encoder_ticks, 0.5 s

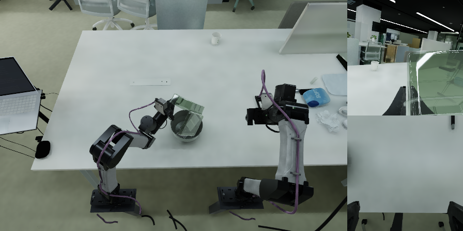R joints -13 75 90 -80 -6 -12, 272 -356 306, 44 1 -90, 0 -100 -1, 90. L joints -36 110 46 80 4 -11, 401 7 271, 73 -62 28, -67 -72 16, 2. Camera -136 24 1013, 52 -1 -86, -2 -100 0
1897,2900,3070,1143,1977,1915,90,1641,3295,2569,2960,2099,1923,2

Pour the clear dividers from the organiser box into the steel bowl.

1897,2900,3070,1143,1977,1915,90,1619,3252,2970,2201,2012,1939,0
